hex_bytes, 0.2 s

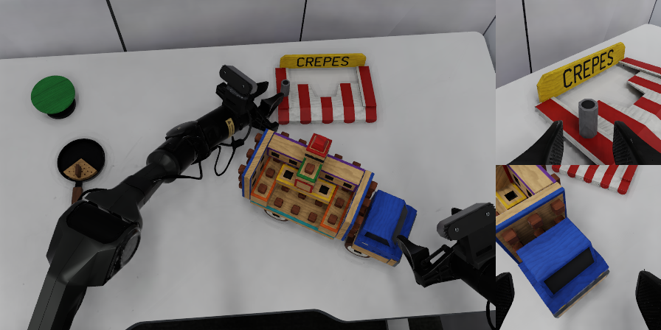R 267 733 218, -32 67 67, 90 0 43, 86. L 45 878 540, 67 33 66, 72 -9 -68, 34. Camera 940, 0 92 40, 100 0 0

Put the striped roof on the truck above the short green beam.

8008008008008008001EB80E80B8818127F97E4A98
